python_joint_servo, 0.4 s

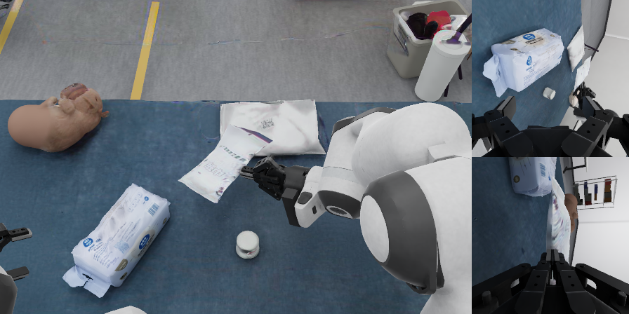R joints 22 8 -9 -149 118 121 72, 460 8 158, 39 86 -34, 22 27 94, 1. L joints 32 -17 43 -156 -36 101 -7, 225 429 219, 51 -70 -50, 51 -22 83, 85. Camera -107 14 1068, 56 2 -83, 4 -100 0
right.servo_j([0.377, 0.144, -0.149, -2.602, 2.066, 2.113, 1.253])
right.gripper.move(0.001)
left.servo_j([0.557, -0.302, 0.747, -2.723, -0.625, 1.765, -0.127])
left.gripper.move(0.085)

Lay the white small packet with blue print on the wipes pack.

right.servo_j([0.428, 0.149, -0.085, -2.616, 2.150, 2.056, 1.164])
right.gripper.move(0.000)
left.servo_j([0.569, -0.306, 0.744, -2.715, -0.594, 1.742, -0.155])
